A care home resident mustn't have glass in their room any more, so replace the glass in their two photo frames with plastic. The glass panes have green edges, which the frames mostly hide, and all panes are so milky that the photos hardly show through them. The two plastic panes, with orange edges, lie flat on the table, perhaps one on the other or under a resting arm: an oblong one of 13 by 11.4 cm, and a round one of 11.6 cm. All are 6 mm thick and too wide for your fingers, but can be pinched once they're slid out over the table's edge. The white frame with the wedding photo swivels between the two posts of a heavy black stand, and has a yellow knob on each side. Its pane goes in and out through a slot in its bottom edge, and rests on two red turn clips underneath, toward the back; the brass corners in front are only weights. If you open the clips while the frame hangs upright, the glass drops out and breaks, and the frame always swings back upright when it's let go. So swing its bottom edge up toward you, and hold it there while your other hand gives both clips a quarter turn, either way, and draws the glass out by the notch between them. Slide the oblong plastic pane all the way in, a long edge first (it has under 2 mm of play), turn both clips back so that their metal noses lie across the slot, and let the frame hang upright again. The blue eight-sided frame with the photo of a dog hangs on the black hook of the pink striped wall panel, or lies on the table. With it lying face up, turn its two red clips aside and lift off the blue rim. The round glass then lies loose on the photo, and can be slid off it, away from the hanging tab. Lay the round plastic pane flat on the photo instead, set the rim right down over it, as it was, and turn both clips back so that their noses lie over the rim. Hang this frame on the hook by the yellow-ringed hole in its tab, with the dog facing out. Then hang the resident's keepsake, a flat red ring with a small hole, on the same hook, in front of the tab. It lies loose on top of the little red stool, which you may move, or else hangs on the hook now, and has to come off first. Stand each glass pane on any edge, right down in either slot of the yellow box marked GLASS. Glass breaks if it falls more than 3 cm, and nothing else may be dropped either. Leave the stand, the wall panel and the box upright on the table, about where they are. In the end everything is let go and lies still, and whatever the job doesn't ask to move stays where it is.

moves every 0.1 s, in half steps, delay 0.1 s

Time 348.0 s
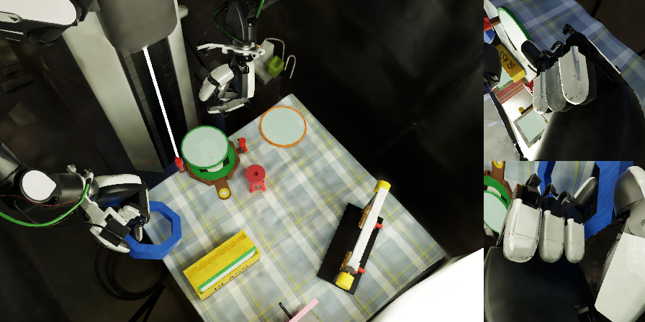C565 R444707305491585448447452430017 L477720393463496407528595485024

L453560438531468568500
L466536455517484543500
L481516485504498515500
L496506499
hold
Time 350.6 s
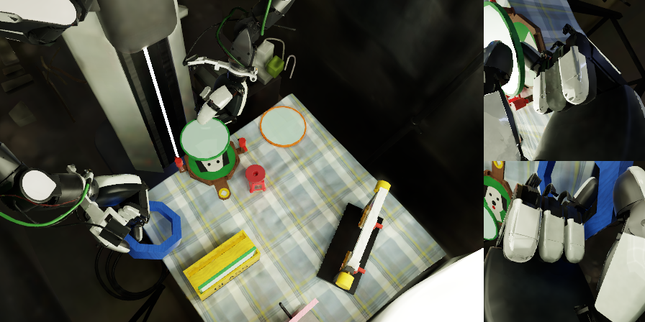C565 R444707305491585448447452430017 L476717379478501402500600501005

L504502532500522490499
L510508567499544480499
L519498571494554477499
L518486559489558478499
L521462526476558481499
L523446499469554488499
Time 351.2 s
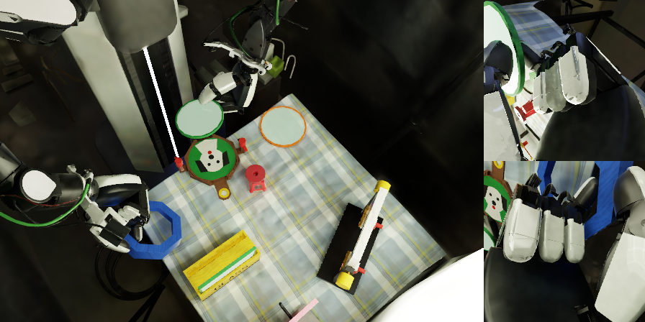C565 R444707305491585448447452430017 L476715393440501420513599491005

L524428465461548493499
L524418444458542498499
L516408431457536502499
L512408430459536503499
L508416432460540494499
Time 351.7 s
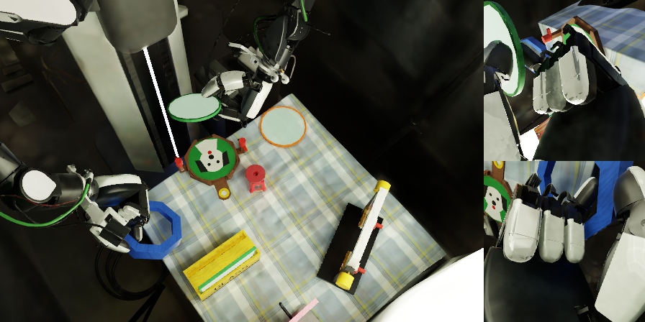C565 R444707305491585448447452430017 L480694381413478456503587451005

L509418424464538492499
L507440415470542477499
L508458404475540466499
L512490399484534450499
L514510398491526443499
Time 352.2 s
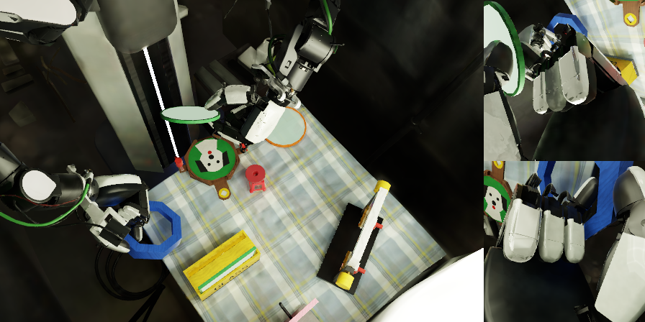C565 R444707305491585448447452430017 L483681359401492488502573432005

L519528399494518435499
L520530397495510433499
L519528399492506431499
L519526399490504433499
L512522399488502433499
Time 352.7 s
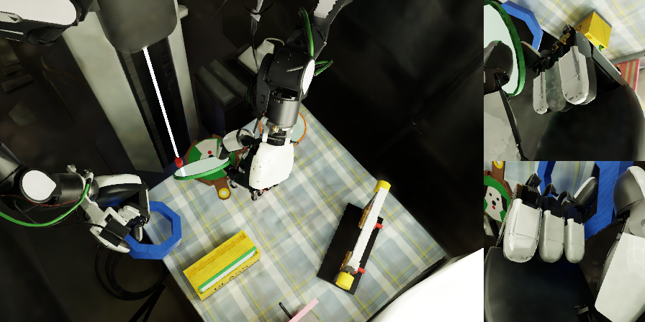C565 R444707305491585448447452430017 L491688335412546493536558427005

L507518398485500434499
L494514403482502434499
L486512408482502434499
L478508412479502432499
L474502411473500430499
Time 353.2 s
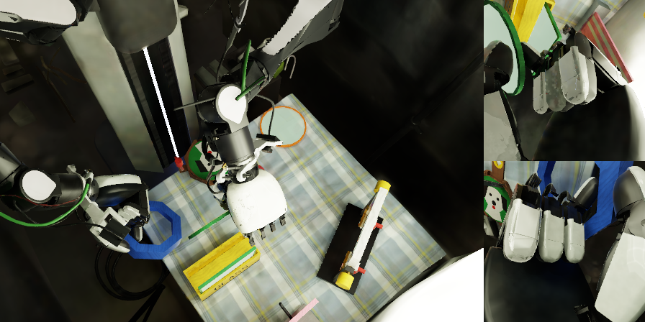C565 R444707305491585448447452430017 L494691314446582482559522423005

L475498444481502458499
L478500480493504485499
L494502498
L506498499
L506498499
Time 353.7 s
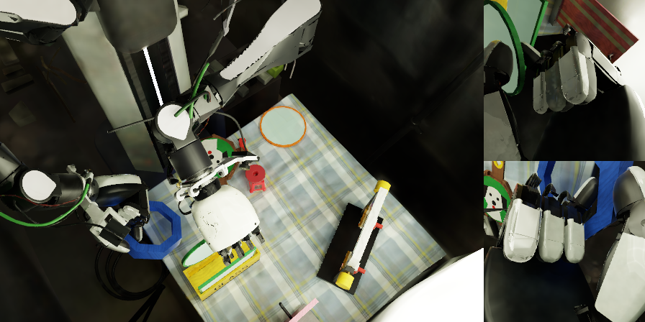C565 R444707305491585448447452430017 L490692305466590474561500420004

L504498498
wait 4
L501500498
L502504497498498499499
L504520498
L503534499501498498499
L498548506502500497499
L494548505499500497499
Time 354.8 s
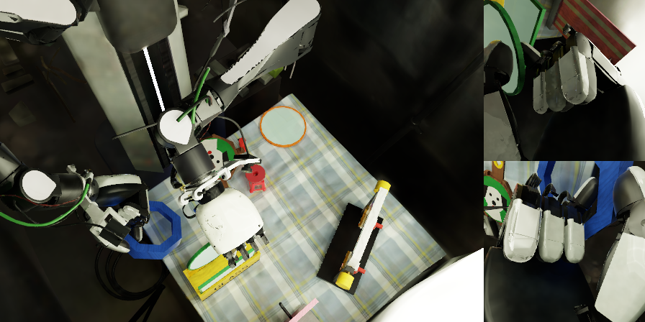C565 R444707305491585448447452430017 L491695304468591472563498422004

L492548509493502493499
L488548514486504488499
L492536509490502490499
L495524504495500494499
L498508499497500498517
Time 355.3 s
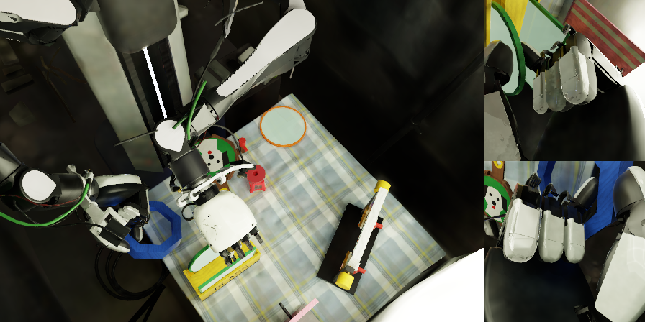C565 R444707305491585448447452430017 L491706306473590466562489423004

L496502499498502499517
L497500501500502500511
L499502502500500500508
L499502502500500500506
L497502501500500500505
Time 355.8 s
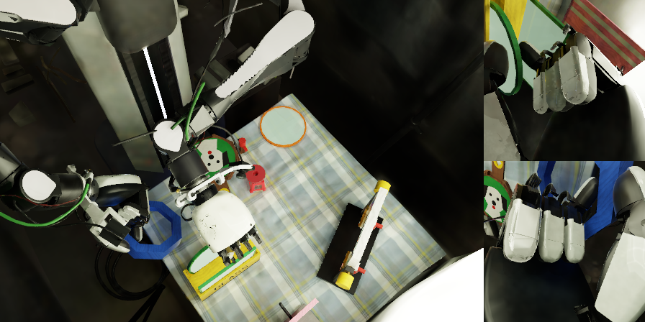C565 R444707305491585448447452430017 L490706305474590465562488423012

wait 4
L508472513
L520442524499502502500
L552450558506516502500
L581476587516530501500
L604520610521542505525
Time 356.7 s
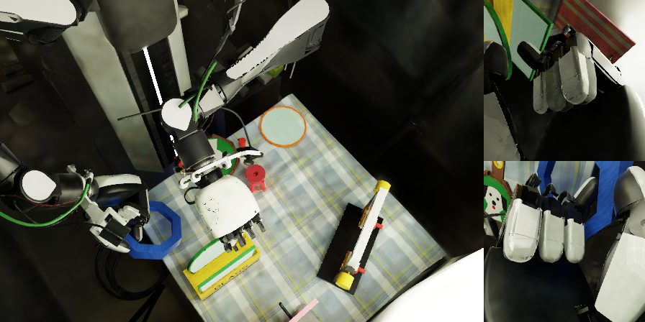C565 R444707305491585448447452430017 L494698312471591470554489416013

L610540615517546507525
L609550617512552508520
L605552616509554508512
L600546615504556505508
L596542617499556504506
